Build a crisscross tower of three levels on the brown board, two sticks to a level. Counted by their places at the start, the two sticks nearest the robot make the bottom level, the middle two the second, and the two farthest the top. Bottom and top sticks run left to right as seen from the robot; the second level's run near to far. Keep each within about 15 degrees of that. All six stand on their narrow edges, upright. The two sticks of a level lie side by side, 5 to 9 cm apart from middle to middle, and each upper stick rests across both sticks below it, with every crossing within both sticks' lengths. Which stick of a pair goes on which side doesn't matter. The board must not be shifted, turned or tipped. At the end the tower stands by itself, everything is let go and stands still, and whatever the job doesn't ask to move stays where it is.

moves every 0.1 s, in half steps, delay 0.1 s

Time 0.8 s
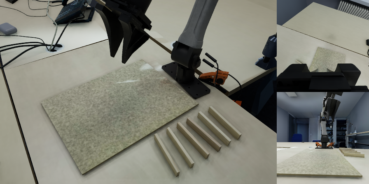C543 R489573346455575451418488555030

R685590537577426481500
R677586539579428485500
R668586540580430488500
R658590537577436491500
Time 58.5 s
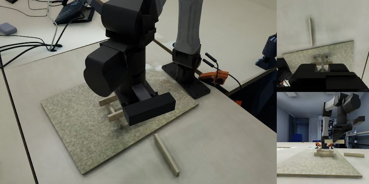C543 R487606345501600501408501460006

R440524552501482498495
R467530527500484500495
R483532510499488502495
R488518499499492502495
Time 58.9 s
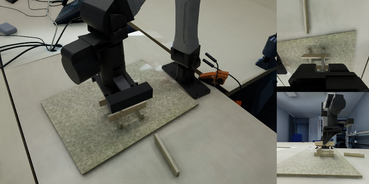C543 R479610354502600503411503454006

R488506499
R490500497
R493498500
R493498502
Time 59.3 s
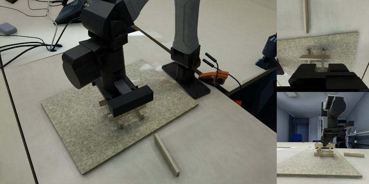C543 R478612353502600503413503452006

R493498502
R495498504
R496496502
R496496502
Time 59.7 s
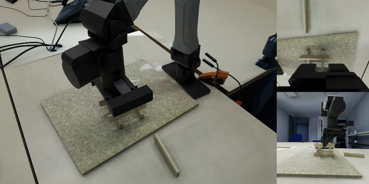C543 R478612353502600502413503451006

R499498502
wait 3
R500500500
R500504500
R500508500
R500510500
R502512501
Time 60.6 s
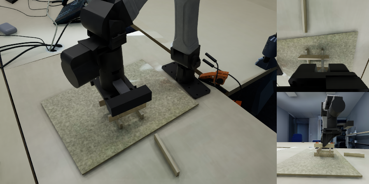C543 R477612353501600502413502452006

R503512502
R503510502
R505508504
R503506502
